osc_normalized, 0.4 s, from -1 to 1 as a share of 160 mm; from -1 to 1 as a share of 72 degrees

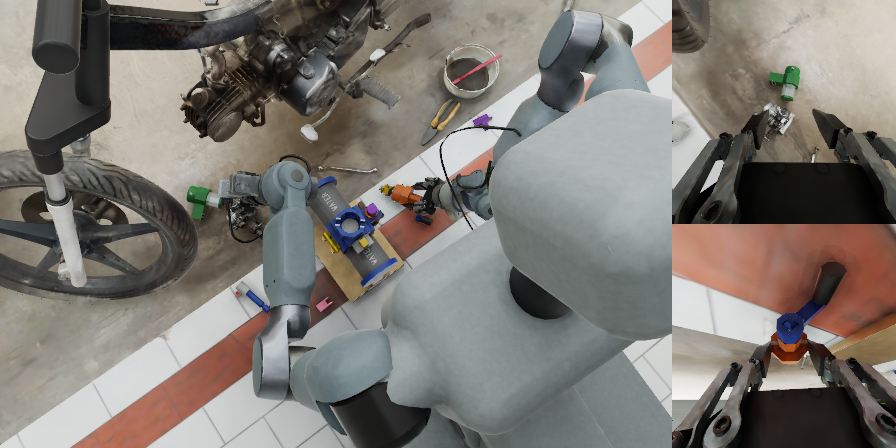R 302 -153 38, 47 29 -83, -54 84 -2, 50. L 518 231 122, 44 34 -83, 81 -56 19, 60. Camera 48 229 1376, 21 -13 -97, -53 -84 0

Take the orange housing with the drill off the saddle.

[-0.003, -0.002, -0.001, 0.002, -0.001, 0.001, 0.83, 0.003, -0.002, -0.001, 0.000, 0.000, 0.000, -0.18]
